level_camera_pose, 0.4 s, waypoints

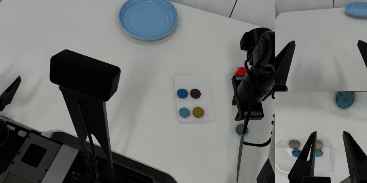R 248 619 291, 0 100 0, 2 0 -100, 41. L -343 574 371, 40 3 91, 91 6 -41, 97. Camera 690, 0 87 49, 100 0 0
R562655323500600500502500400041 L414643343540503591591506459097

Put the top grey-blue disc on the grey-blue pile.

R569665316499600501502501400042
